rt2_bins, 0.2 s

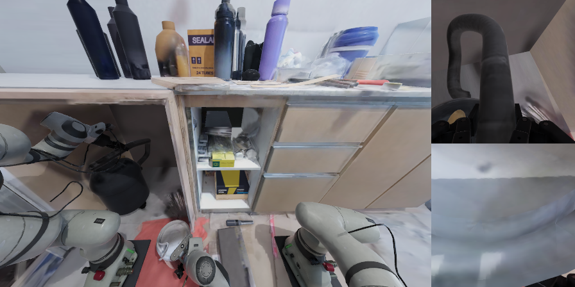R 5 139 59, 33 35 -87, 75 -66 2, 88. L 463 586 469, 46 -39 -80, -35 -91 24, 47. Camera -223 -4 949, 84 -3 -54, -3 -100 2

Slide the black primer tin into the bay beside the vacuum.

0 132 137 127 127 127 116 0 128 128 128 128 128 128 233
